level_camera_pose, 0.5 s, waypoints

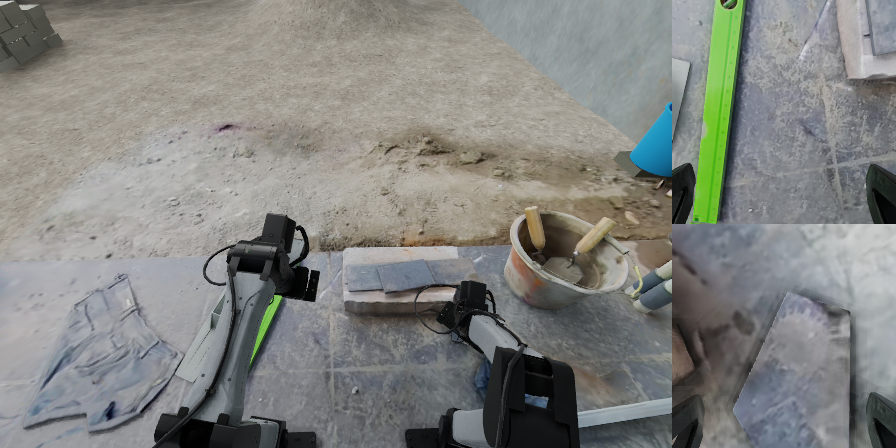R 353 842 326, 28 91 31, 73 1 -68, 91. L -119 614 337, 5 95 32, 99 0 -15, 98. Camera 868, -1 75 66, 100 2 0
R588711331528591531573501432091 L470653334505595532599500485098

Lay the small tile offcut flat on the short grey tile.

R588714331527592529573500432090
